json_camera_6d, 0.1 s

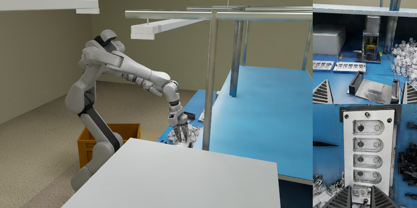R 163 216 1662, 25 90 35, -89 7 44, 31. L 57 -85 2127, 87 45 -18, -34 30 -89, 119. Camera 848, 0 -94 -34
{"right": {"position": [0.163, 0.216, 1.662], "rotation": [-0.374, 0.422, -0.826, -0.894, 0.072, 0.442], "gripper": 0.031}, "left": {"position": [0.057, -0.085, 2.127], "rotation": [0.346, -0.842, -0.414, -0.341, 0.299, -0.891], "gripper": 0.119}}

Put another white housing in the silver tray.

{"right": {"position": [0.163, 0.216, 1.662], "rotation": [-0.374, 0.422, -0.826, -0.894, 0.072, 0.442], "gripper": 0.038}, "left": {"position": [0.057, -0.085, 2.127], "rotation": [0.346, -0.842, -0.414, -0.341, 0.299, -0.891], "gripper": 0.119}}
